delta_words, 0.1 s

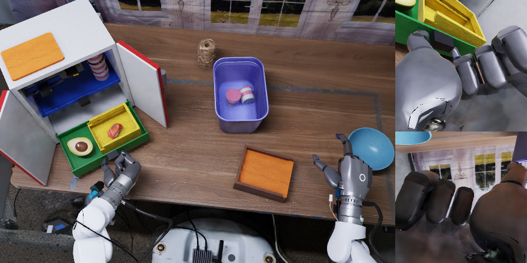R 382 952 411, -23 58 78, -73 43 -53, 76, tips -67 -120 237, -65 -209 236, -22 -139 132, -6 -145 127, 10 -152 120. L -268 1047 432, -53 14 83, 84 14 52, 48, tips -57 140 223, -56 198 224, -24 151 121, -4 154 117, 18 153 117. Camera 1118, 0 90 45, 100 0 0

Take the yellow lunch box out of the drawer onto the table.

R right 0 tipaway 0 open 1t500499500i500501500r500500500 L right 10 up 23 near 16 tipaway 1 cw 1 tipleft 1 open 2t500500500i500500500
